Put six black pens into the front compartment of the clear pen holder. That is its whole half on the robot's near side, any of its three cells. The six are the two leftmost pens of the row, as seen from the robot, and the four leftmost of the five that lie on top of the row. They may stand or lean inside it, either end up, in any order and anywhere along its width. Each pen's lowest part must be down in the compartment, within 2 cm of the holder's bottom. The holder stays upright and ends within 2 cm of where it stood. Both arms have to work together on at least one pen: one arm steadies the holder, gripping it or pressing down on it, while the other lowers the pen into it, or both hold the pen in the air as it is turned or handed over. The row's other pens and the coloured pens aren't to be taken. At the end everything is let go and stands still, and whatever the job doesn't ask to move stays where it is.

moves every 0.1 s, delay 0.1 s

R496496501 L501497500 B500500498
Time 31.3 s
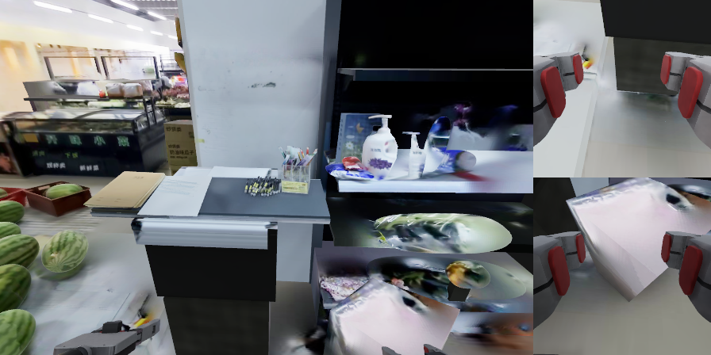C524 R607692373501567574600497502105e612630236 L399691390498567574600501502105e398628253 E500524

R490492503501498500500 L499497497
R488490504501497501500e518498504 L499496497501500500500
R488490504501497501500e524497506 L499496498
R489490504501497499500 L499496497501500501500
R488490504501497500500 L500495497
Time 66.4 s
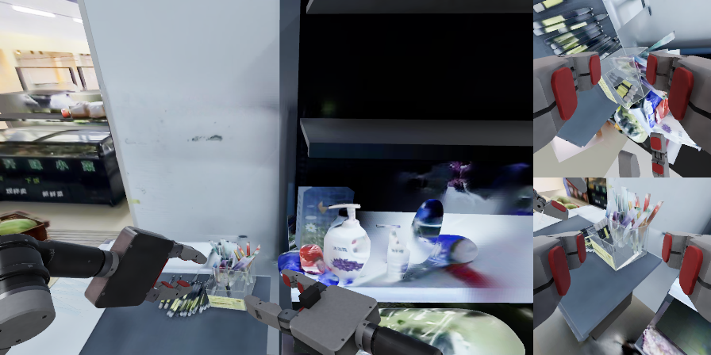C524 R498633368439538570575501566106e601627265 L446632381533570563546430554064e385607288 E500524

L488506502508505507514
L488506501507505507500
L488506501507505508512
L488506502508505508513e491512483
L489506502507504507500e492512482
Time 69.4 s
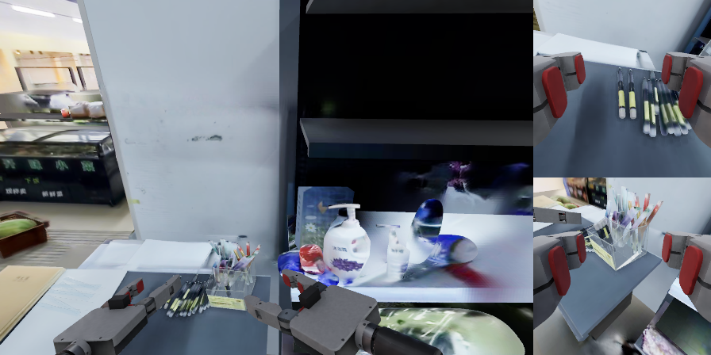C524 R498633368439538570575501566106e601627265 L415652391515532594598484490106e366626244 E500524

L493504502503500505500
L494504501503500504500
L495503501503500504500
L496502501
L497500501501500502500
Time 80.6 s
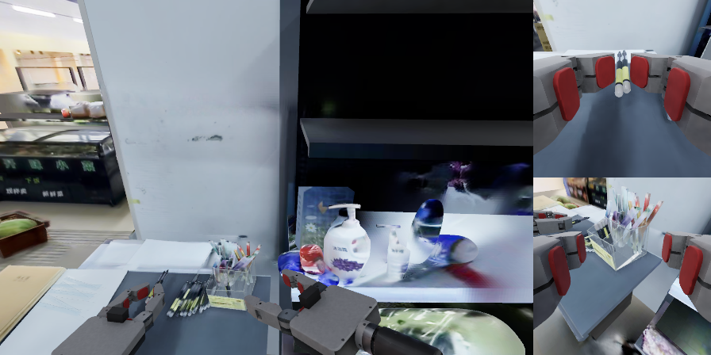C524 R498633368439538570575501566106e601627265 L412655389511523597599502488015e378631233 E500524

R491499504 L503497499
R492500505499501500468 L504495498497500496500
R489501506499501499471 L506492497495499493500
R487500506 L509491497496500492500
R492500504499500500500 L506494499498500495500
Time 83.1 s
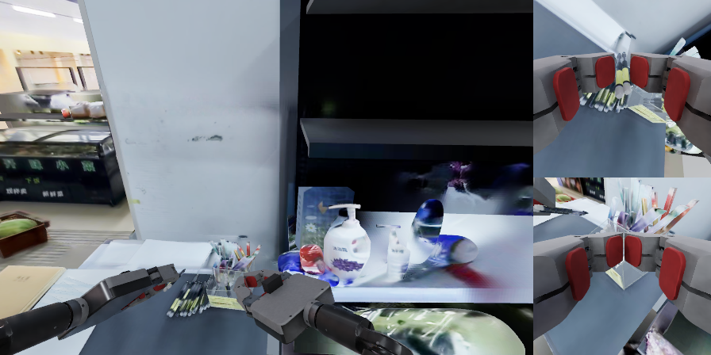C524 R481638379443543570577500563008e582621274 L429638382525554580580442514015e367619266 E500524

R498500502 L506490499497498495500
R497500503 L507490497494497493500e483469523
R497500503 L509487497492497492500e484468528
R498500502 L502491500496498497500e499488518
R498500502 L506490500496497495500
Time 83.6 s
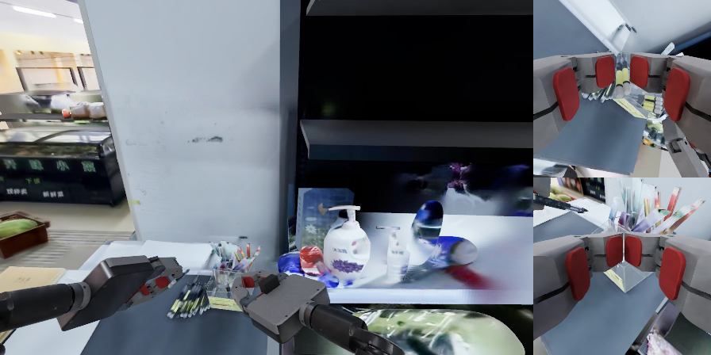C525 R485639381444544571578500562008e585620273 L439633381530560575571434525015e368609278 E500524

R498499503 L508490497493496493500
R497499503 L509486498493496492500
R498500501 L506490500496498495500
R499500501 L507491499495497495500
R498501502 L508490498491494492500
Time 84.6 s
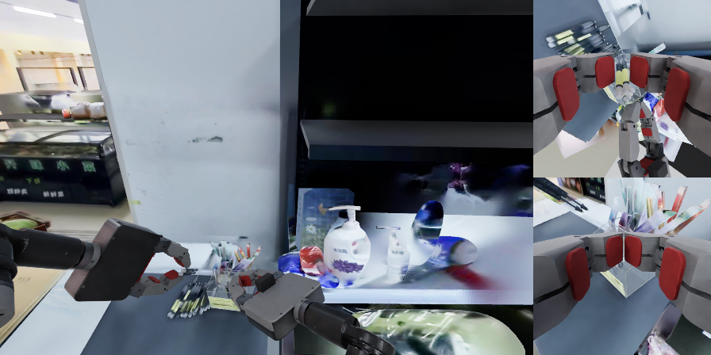C525 R483640383444543571578500562008e583619274 L446626380535572561547431555015e377597292 E500524

R499501501 L509492503488491491500e519483516
R499502501 L510493503487491491500
L506494502493495495500
R500501500e502503503 L505494501494495496500
R500501500e502503503 L506495501490493494500
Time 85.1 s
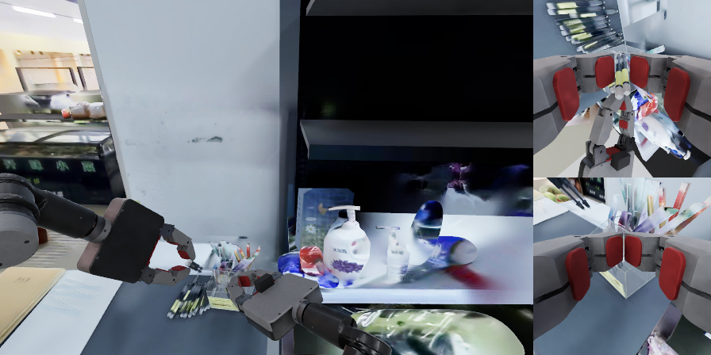C525 R482641384444543571579500562008e582618274 L450623381537579549525441576015e386587300 E500524

R500502500 L505496502492495495500
R501502500 L505497501493495496500
R500502500 L505497502492493496500
L505497501492494496500
L504498501495497497500
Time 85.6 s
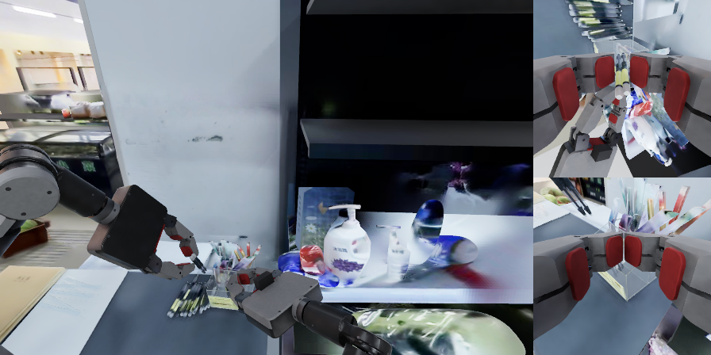C524 R476640384443543570578500563008e578618276 L447621380538583541510453587015e387579302 E500524

R500502500 L503498501496497497500
R500502500 L503498500494495497500
L504498501494495498500e513489503
R500502500 L504498501495496498500e513490502
R500502500 L504498500495497498500
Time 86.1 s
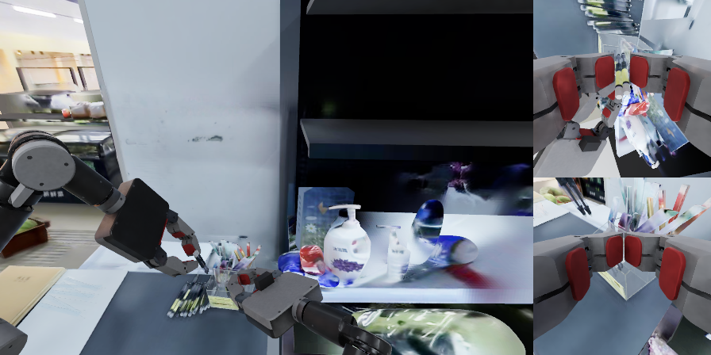C524 R476640384443543570578500563008e578618276 L449620381539585535500462592015e391572303 E500524

R500502500 L503498500496497498500
L503498501497497498500
R500502500 L503499501497497498500
R500502500 L503499500496498499500
R500502500 L502499500496498499500
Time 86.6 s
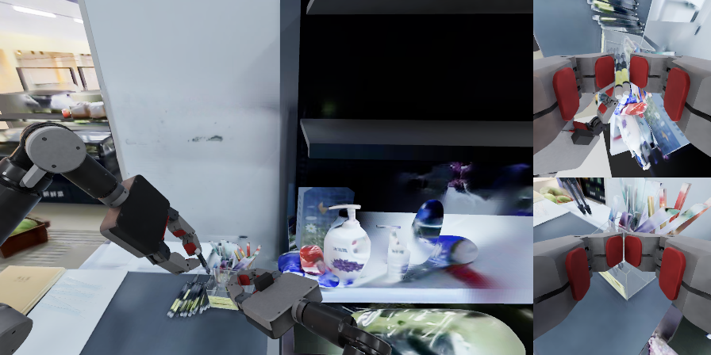C524 R476641384443543570578500563008e578618276 L449619381540586531494468595015e394568304 E500524

L502498501497497499500
hold
R501502500 L502500500498499499500
R500503500 L502500500497498498500
R500502500
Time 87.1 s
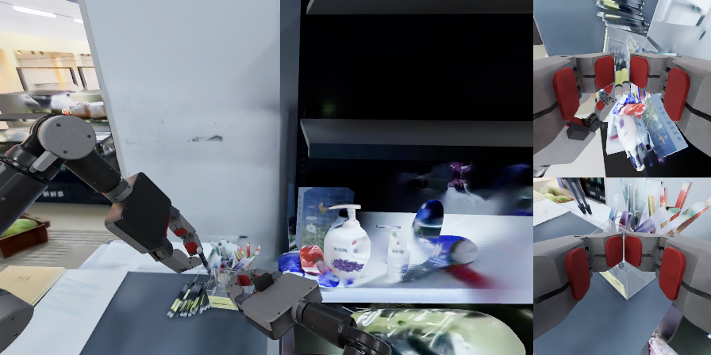C524 R476641384443543570577500563008e578619276 L450619381541587528489475596015e396562304 E500524

R500502500
R500503500 Le506502500
R500503500 Le506502500
R500504500
R501503500
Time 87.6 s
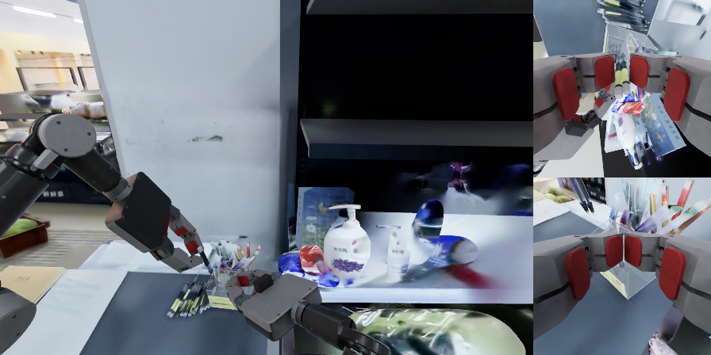C524 R475642384443542570577500563008e578619275 L451618381541587528488475596015e397562304 E500524

hold
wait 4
R500502500
R500502500
R500503500
R500503500
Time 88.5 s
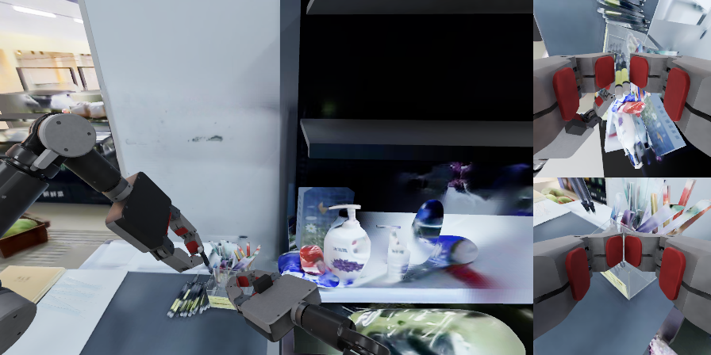C524 R475642384442542570577500564008e578619275 L451618381541587528488475596015e397562304 E500524

R500500500
hold
hold
hold
R500502500 L502504503
R500502500 L504508506
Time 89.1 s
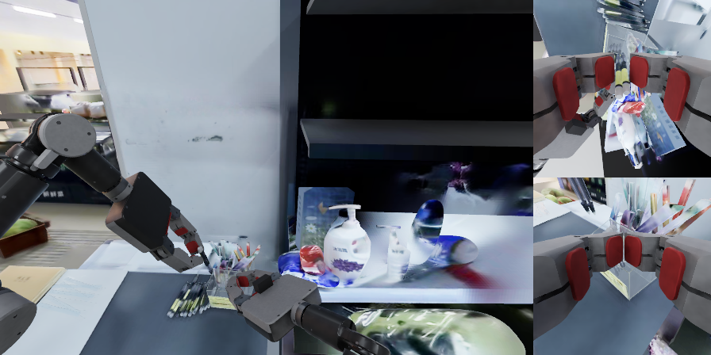C524 R475642384442542570577500564008e578619275 L451619381541587527488475596015e397562304 E500524

R500502500 L505511506
R500502500 L503513505
R500502500 L502509503
L501510501
L500513501
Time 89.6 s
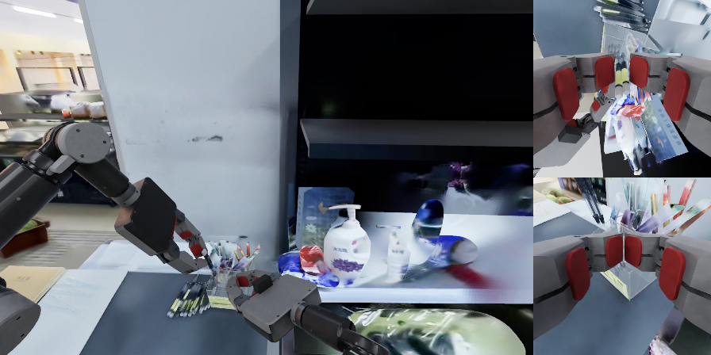C524 R475642384442542570577500564008e578619275 L453623384541587527488476596015e399562304 E500524

L500515501
L500515501
L500515501
L500511501
L500510500
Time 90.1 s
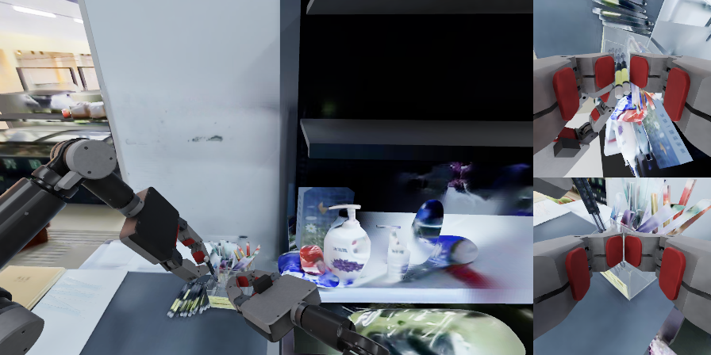C524 R475642384442542570577500564008e578619275 L453630384541587527488475596015e399568304 E500524

L500511501
L500512501
L500511501
L500510501
L499508501
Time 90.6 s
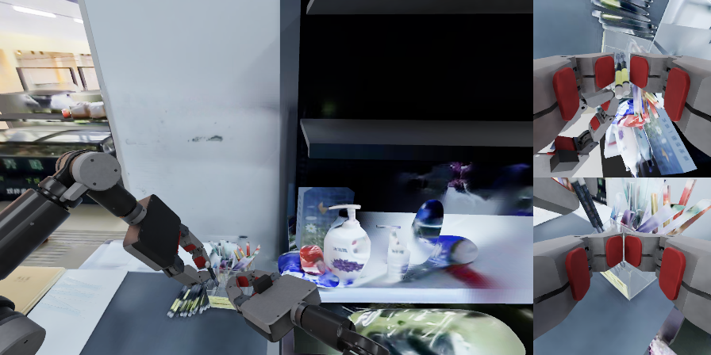C524 R475642384442542570577500564008e578619275 L453635385542587527488475596015e398571303 E500524

L500507501
L500506500
L500506500
L500506501
L500505501
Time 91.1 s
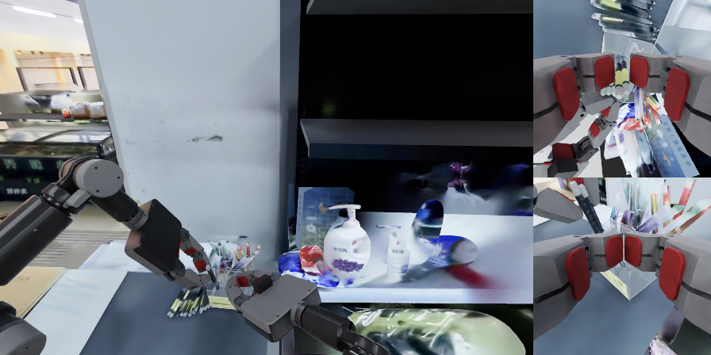C524 R475642384442542570577500564008e578619275 L453638385542587527488475596015e398573303 E500524

L500505500
L500505500
L500504500
L500504501
L500504501
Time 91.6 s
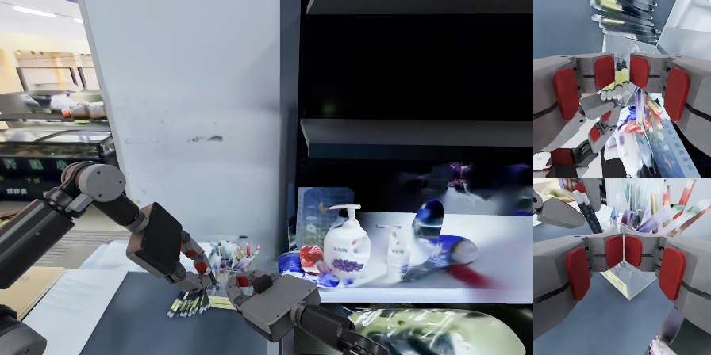C524 R475642384442542570577500564008e578619275 L453640386542587527488475596015e398574303 E500524

L500503500
L500503500
L500503500
L500503500
L500503501
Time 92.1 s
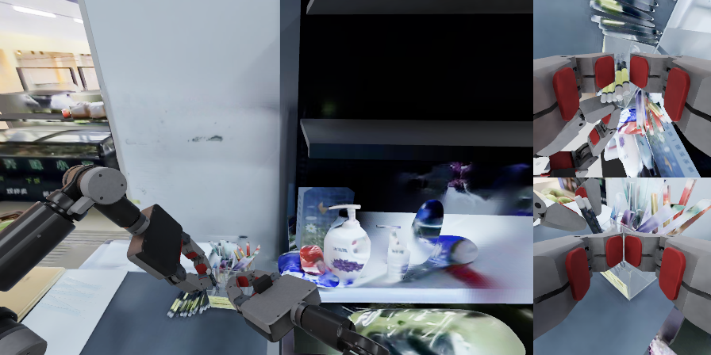C524 R475642384442542570577500564008e578619275 L453642386541587527488475596015e398575303 E500524

L500503501
L500503500
L500503500
L500503500
L500503500
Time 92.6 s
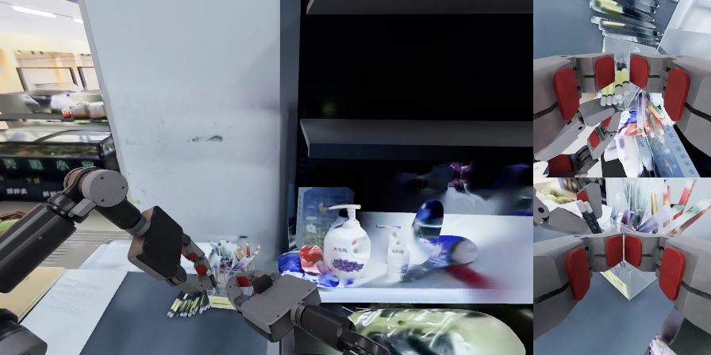C524 R475642384442542570577500564008e578619275 L453643386541587527488475596015e398576303 E500524

L500502501
hold
Le502505499
Le502505499
hold
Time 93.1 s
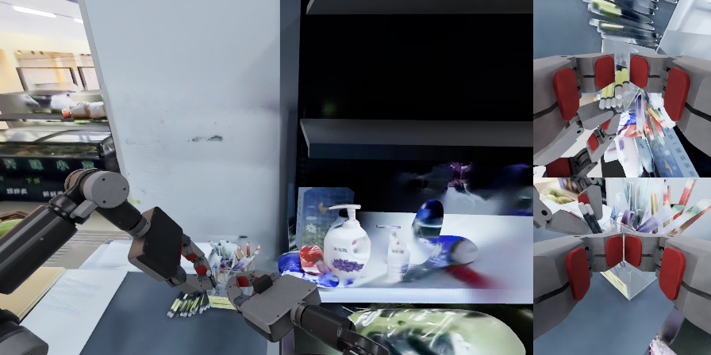C524 R475642384442542570577500564008e578619275 L453644386541587528488475596015e399576303 E500524

hold
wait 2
L500501498500500500508
L500501497500500500508
L500501498500500500509
L500502498500500500509
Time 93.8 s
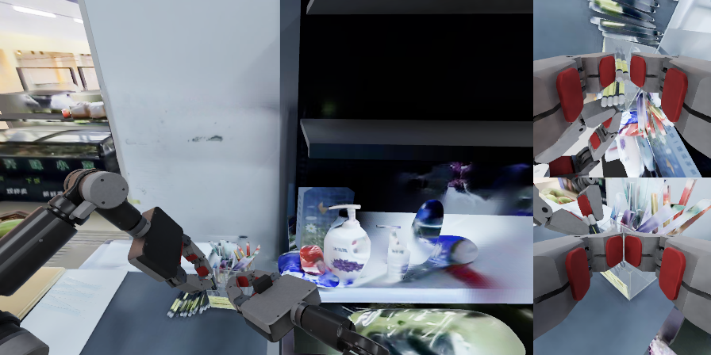C524 R475642384442542570577500564008e578619275 L453644386541587528489475596024e399577303 E500524

L501501497500500500505
L500501497500500500506
R500500500 L499498498
R500498500 L499495498
R501496499 L499491497
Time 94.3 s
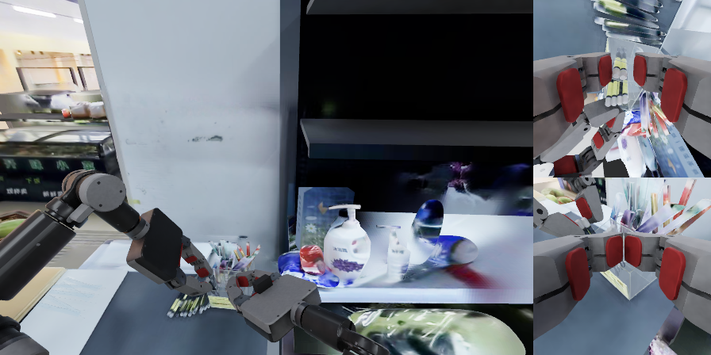C524 R475642384442542570577500564008e578619275 L453643384541587527489475596032e398579302 E500524

R502495498 L498488497
R502494498 L498487497
R501496499 L499492498
R505492494 L497487494500500500517
R510486488 L494478488500500500517
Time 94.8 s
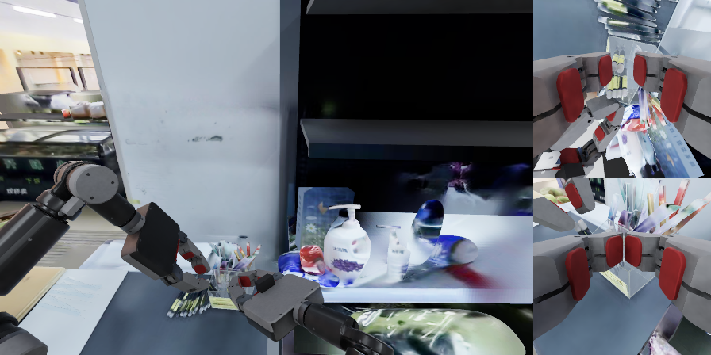C524 R477640383443543570578501563008e579619275 L452638382541587527489475596038e398577303 E500524

R513481483501500500537 L491477485501500500531
R517480480500500500537 L490479483501500500529
R515481481500499500540 L491483484500500500531
R512483484501499500540 L491486486500500500523
R508488489500500500540e499505494 L494490490500500500515
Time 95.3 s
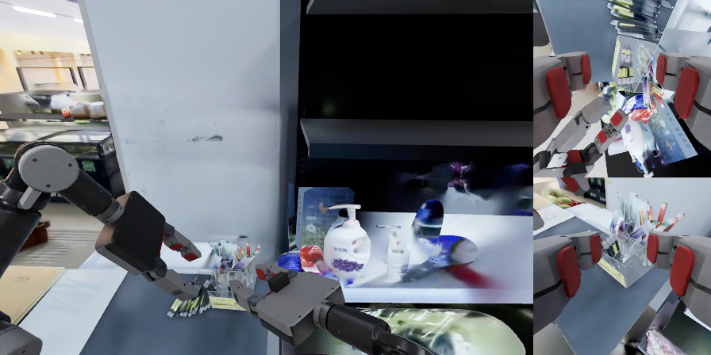C524 R484630374443543570578500563074e584621274 L448626374541587528489475596095e395577302 E500524

R505493493500500500525e496504495 L497494494500500500508
R502496496500500501508 L498497498
hold
hold
hold
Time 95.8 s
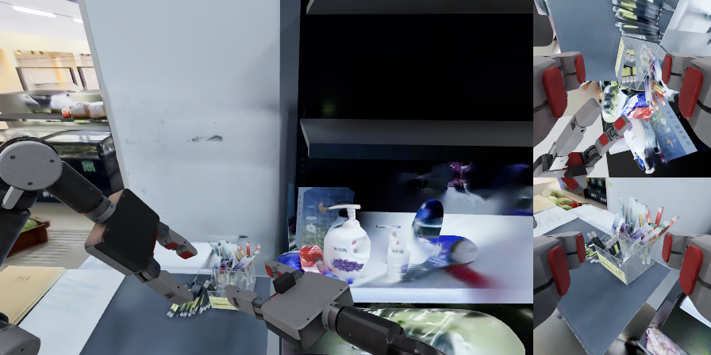C524 R486628371443543570577501563106e584622272 L446624371541587527489475596106e394578302 E500524

hold
hold
hold
hold
hold
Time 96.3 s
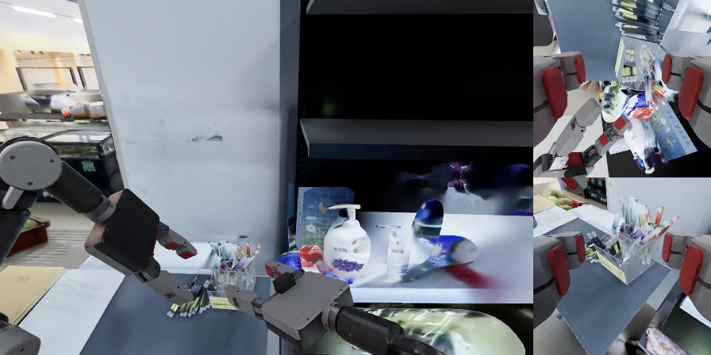C524 R486628371443543570577501563106e584622272 L446624371541587527489475596106e394578302 E500524

hold
hold
hold
hold
hold
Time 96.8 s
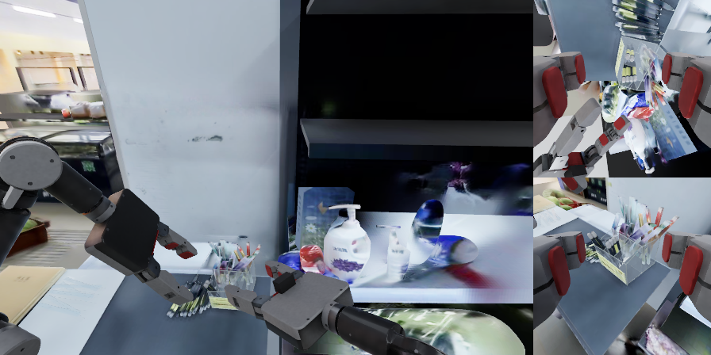C524 R486628371443543570577501563106e584622272 L446624371541587527489475596106e394578302 E500524

done
